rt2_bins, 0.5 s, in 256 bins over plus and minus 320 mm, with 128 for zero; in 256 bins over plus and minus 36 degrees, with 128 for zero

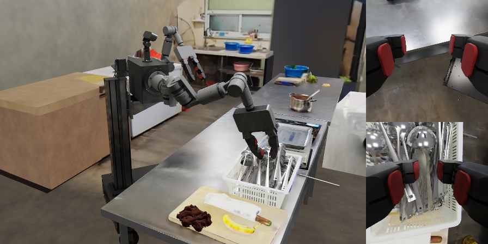R 409 -885 188, 43 -1 -90, 57 -77 28, 51. L 545 195 349, 20 -58 -79, -94 -34 1, 106. Base. Camera -569 -2055 900, 38 86 -34, 92 -40 0

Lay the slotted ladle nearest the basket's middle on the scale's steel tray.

0 131 128 120 128 129 128 132 128 128 128 128 128 128 0 128 128 128
